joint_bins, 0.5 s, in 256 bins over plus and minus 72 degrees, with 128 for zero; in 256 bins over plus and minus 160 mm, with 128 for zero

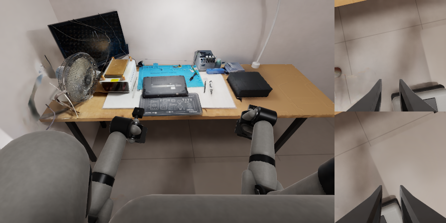R joints 3 -7 18 -102 -1 73 7, 531 -294 66, 40 -16 -90, -38 -93 -1, 22. L joints 9 18 -6 -115 9 69 -3, 514 189 70, 49 -8 -87, -19 -98 -2, 22. Torso joints 706. Base. Camera 65 59 689, 70 0 -72, 0 -100 0

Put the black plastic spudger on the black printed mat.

128 125 129 128 121 128 125 65 129 128 128 128 128 127 128 59 128 128 128 128
